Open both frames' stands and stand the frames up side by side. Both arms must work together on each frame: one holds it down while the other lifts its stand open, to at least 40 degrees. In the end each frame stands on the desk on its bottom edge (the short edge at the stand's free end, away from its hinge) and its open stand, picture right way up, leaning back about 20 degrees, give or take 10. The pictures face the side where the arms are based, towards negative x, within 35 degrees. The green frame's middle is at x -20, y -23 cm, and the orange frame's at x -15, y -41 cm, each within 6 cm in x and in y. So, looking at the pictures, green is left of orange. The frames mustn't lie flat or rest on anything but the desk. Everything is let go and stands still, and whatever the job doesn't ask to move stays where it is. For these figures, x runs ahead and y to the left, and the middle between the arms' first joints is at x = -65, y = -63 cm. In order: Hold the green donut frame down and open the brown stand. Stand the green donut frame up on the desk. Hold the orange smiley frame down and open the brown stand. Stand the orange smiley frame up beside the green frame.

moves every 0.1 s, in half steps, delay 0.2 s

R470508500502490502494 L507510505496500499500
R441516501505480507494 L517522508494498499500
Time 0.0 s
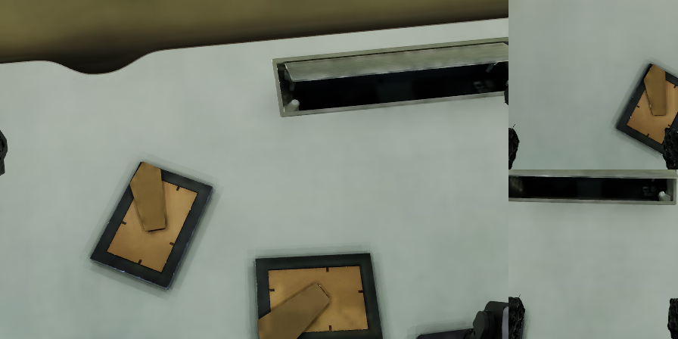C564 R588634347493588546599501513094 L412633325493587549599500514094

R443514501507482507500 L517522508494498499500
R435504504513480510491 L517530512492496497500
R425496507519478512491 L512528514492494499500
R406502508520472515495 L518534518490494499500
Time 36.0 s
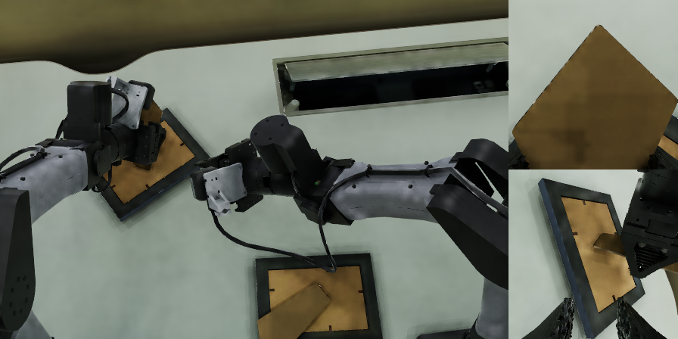C564 R474691343417547529487433573034 L451700369529576559595487471052

R483456458525520523507 L493406475487484521490
R485456462527524524507 L488422466483482524490
R490462470524522521500 L488440466483484522490
R489464474522522521505 L484446464481484522490
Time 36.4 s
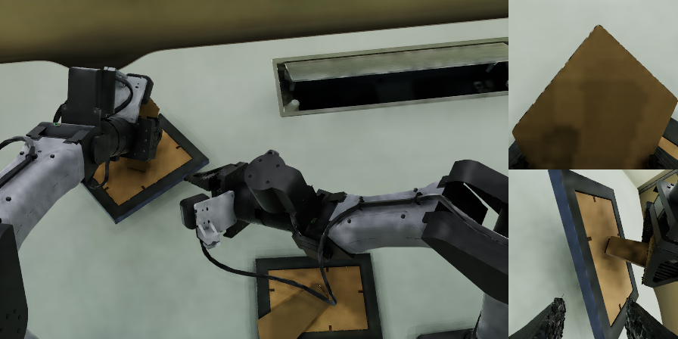C564 R471689335415539536494426567043 L451691365520582554597491478052

R494468487520522521505 L482446463483484522490
R498482488518522518500 L484444468485484522490
R499496490513518512500 L489446478492490519490
R500508500511516507500 L488448480494492517490
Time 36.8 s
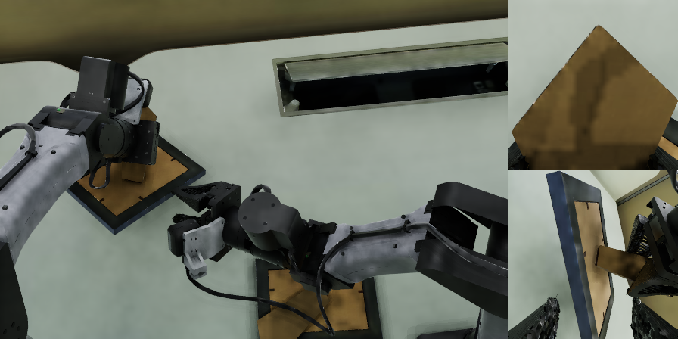C564 R467683327414527544505420559049 L450689357509590543599496487052

R503518506509516505500 L488450484496492516490
R503520508510514503500 L488450486498494516490
R501518504510514503500 L491450489498494516490
R499514504510512503500 L491450491498496514490
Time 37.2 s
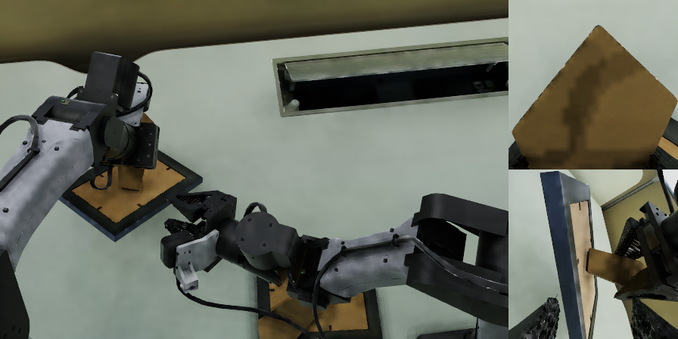C564 R465681324415520549512417555049 L449687352501594535600501494052

R498512504512512504500 L491452491498496514490
R498512504512510504500 L491456491498496514490
R499510508510510503500 L493460495500498512490
R501506510508508501500 L494462501503502510490
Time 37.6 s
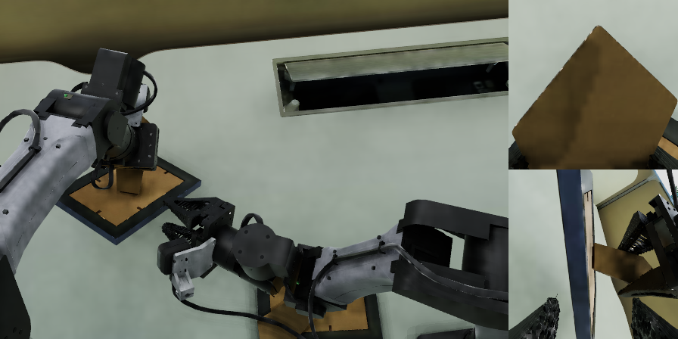C564 R464682323416517552515417553049 L449685350498595532600504497052

R502506512508506501500 L493462505505504511490
R501506510506506499500 L493462509507504509490
R501508510506506499500 L495462509507504509490
R501510508504504499500 L496462512507504509490
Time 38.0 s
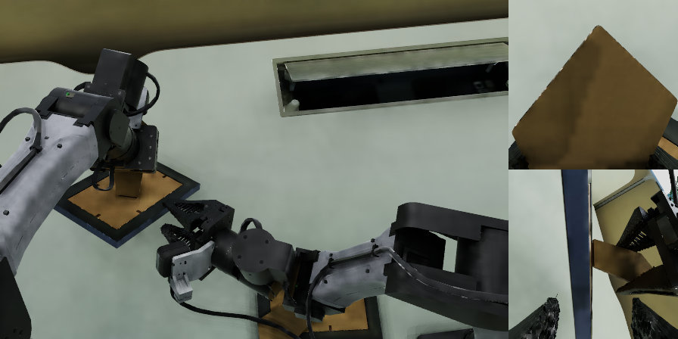C564 R464682323417515553517416551049 L449685349496596529600505499052

R499506506 L497466510507506507490
R499498504 L498478504505504505490
R499494504 L496490498
R500496502 L496496498
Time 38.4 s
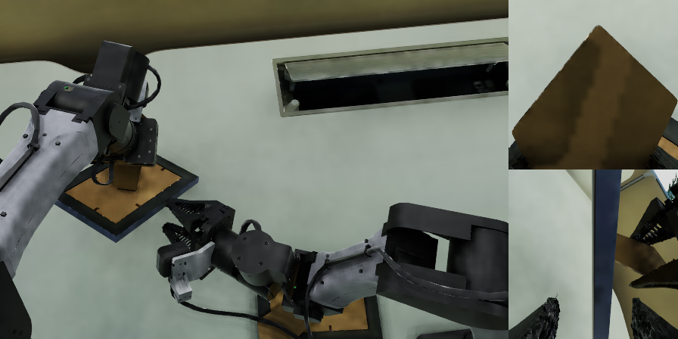C564 R464684324418516555517415550049 L448681350494594532600507499052

hold
hold
hold
hold
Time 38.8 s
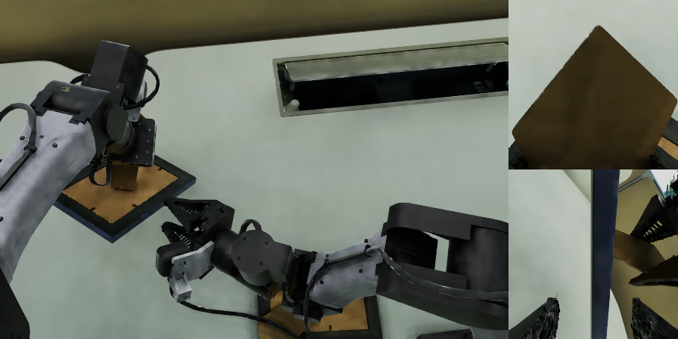C564 R464683324418515555518415549049 L448680350492594532600509498052

R480500516
R460502529
R451506534500498498500
R459520535499496492500
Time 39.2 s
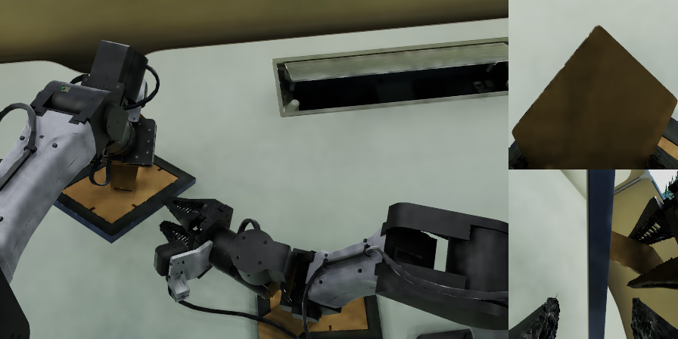C564 R462682324417513555519415549049 L448680350492594532600509497052

R481534524498496488494
R491536509496494485494
R496536498496494485500
R498532498498494488500
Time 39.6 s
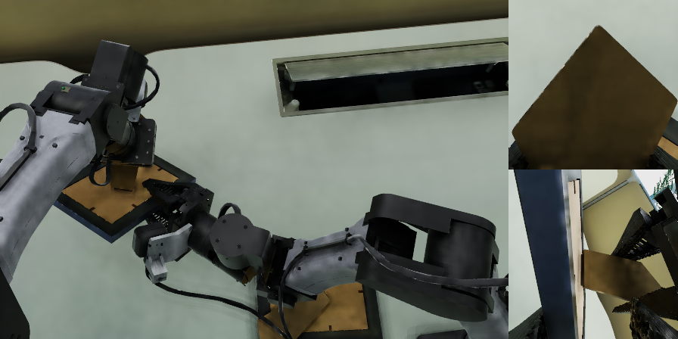C564 R456679330418509557523415547046 L448680350492594532600509497052

R498528498497494490500
R498530498497494490500
R498526498497496490490
R500520500497498492490
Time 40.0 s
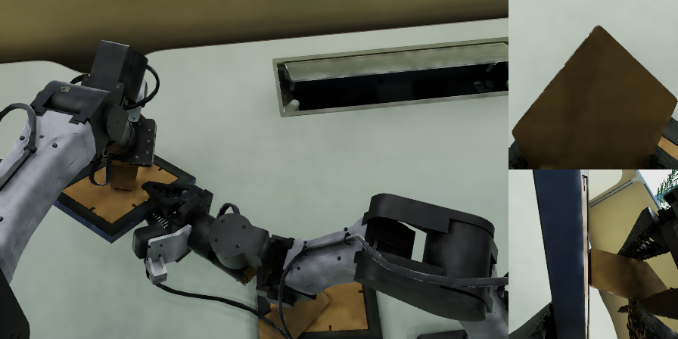C564 R456680329418511556521415548044 L448680350492594532600509497052

R500510500499498496494
hold
hold
hold
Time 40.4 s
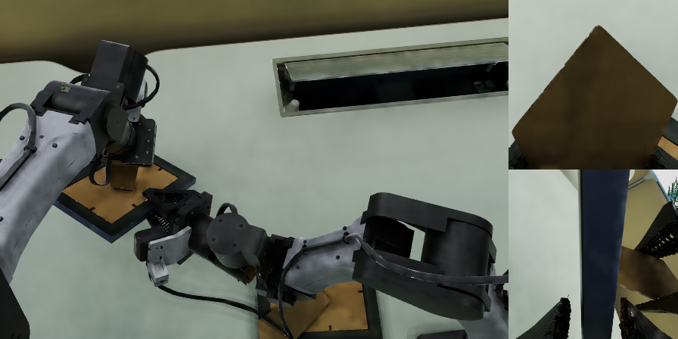C564 R456684329417515554517414549034 L448680350492594532600509497052

R500498500500500502466
R500498500500500502466
R500498500500502502487
R500498498500500500488
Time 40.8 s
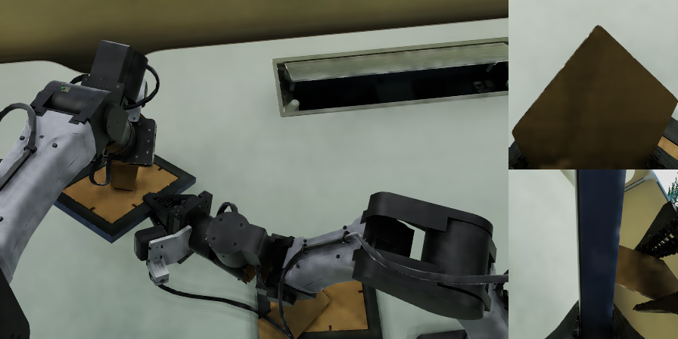C564 R456684329417515554517414549014 L448680350493594532600509497052

R500500498500500500488
R500498498500500500488
L502502500500500500529
L502502500500500500529
L502502500500500500520
R498478500503500508490 L500506498
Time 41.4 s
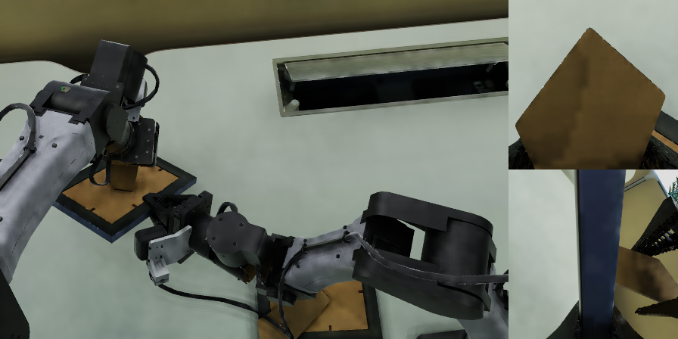C564 R456685329418517554515414550013 L448680350493594533600509497069

R496462499504500513490 L501508496
R496462499504500515490 L501508496
R496462499504500515490 L501508496
R496464499504500513490 L504478488
R498470500503500510490 L508450483
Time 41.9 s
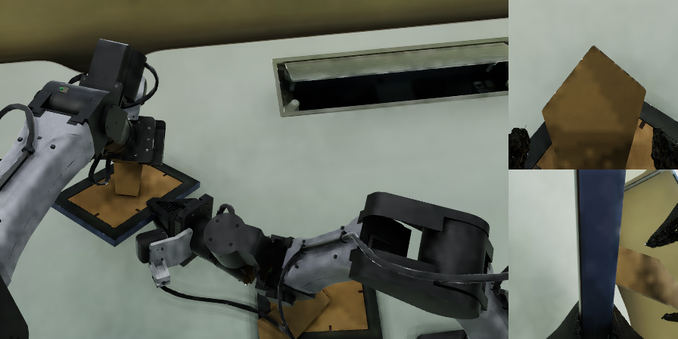C564 R457688329418520554513415550013 L448679351493594534600508498080

R498478500503500508490 L512424471
R500482502 L511414459496500499500
R500488500 L505422448494500501500
R500494500 L506430436492502499500
